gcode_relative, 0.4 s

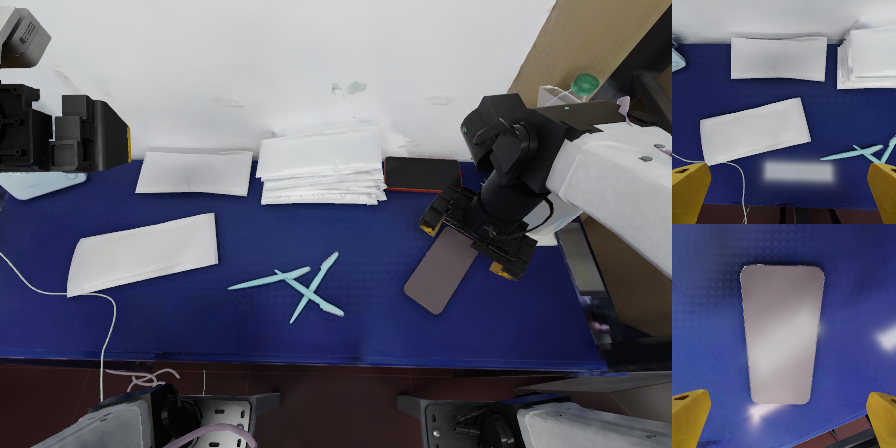R 254 -194 96, 1 -3 -100, -58 -81 2, 94. L 269 279 300, 47 1 -88, 3 -100 0, 94. Camera 63 0 544, 45 1 -89, 2 -100 -1

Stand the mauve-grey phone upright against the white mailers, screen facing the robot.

T1 G91 G1 X-0.5 Y2.4 Z-11.8 A0.2 B0.7 C-0.8 S94.0
